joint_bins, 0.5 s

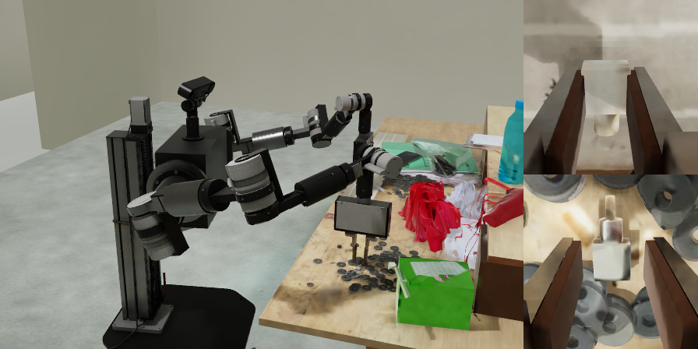R joints 21 62 -4 -64 105 103 -40, 628 -404 39, 0 0 -100, 97 -22 0, 23. L joints -15 90 141 59 97 131 -50, 640 204 38, 0 0 -100, -21 -98 0, 15. Torso joints 318. Base. Head -18 22. Camera 567 -1862 802, -13 93 -34, 99 14 0

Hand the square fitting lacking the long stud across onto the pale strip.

126 127 127 125 128 125 131 78 131 127 129 131 129 127 127 38 128 128 128 128 128 128
